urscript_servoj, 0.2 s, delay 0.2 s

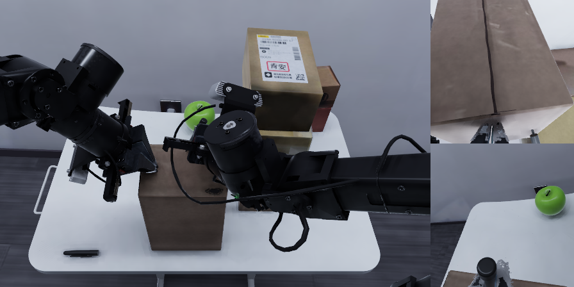R joints 64 79 46 7 36 44, 274 5 260, 83 38 -40, 19 -87 -45, 9. L joints -33 77 60 -48 20 -123, 231 85 223, 12 -51 -85, 99 -2 15, 0. Camera -120 -4 698, 65 -3 -76, -2 -100 2
servoj([1.1117, 1.3835, 0.8024, 0.1158, 0.6230, 0.7724]) # right
rq_move(230) # right
servoj([-0.5772, 1.3403, 1.0515, -0.8438, 0.3442, -2.1451]) # left
rq_move(255) # left

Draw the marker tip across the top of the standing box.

servoj([1.1135, 1.4004, 0.7804, 0.1230, 0.6066, 0.7729]) # right
rq_move(255) # right
servoj([-0.5738, 1.3592, 1.0426, -0.8642, 0.3000, -2.1439]) # left
